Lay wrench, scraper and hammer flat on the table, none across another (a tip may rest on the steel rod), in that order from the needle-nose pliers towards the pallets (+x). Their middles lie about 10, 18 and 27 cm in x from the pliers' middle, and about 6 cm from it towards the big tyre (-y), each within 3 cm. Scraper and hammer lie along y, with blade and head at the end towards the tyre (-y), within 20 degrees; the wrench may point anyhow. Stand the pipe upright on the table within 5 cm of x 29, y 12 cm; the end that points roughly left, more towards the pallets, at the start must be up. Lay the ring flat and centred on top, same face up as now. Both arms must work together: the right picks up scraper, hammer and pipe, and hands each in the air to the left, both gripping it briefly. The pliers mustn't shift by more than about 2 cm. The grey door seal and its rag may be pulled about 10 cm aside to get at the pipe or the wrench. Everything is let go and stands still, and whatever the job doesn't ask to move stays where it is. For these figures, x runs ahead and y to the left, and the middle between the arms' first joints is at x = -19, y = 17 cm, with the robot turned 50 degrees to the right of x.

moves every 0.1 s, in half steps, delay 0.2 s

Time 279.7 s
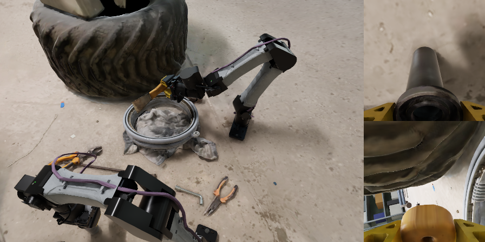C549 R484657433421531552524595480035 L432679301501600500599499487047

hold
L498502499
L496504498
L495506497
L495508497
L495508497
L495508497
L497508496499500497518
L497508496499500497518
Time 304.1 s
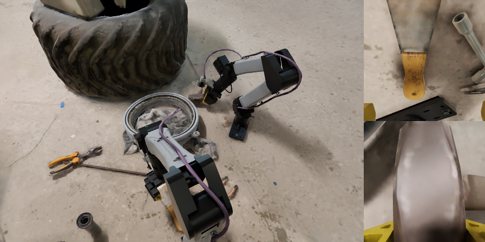C549 R532692449441581502511506599041 L497679326519596480580496560079

R445368490522494540490 L505472527505468494500
R442358478527494540490 L501464538510464494500
R439364492528492543490 L501474530507472495500
R436362484526492546490 L502476528506470492500
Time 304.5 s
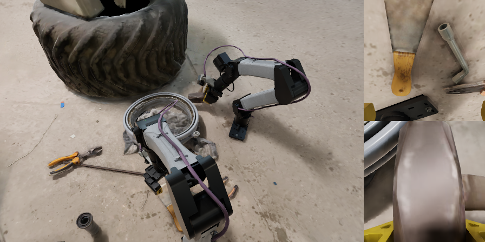C549 R532686444442581503512505599041 L497673330521597487573493568079

R432362471526490551490 L501474530506470492500
R430366479528490552490 L500480527505474494500
R428370493522488555490 L499492520503480495500
R426372488520492555490 L499492520502478492500
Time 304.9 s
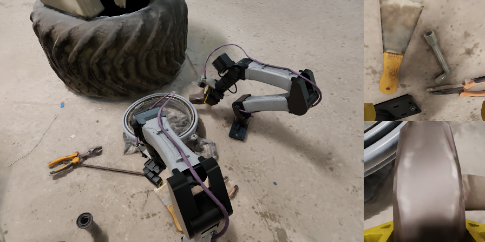C549 R533682437444583508513499599041 L496668335522597495565489575079

R425374498523492554490 L500494518501482494500
R422372504525492557490 L498496517501484494500
R422372513520492559490 L499506511499488493500
R421374519520492559490 L501510507499492493500
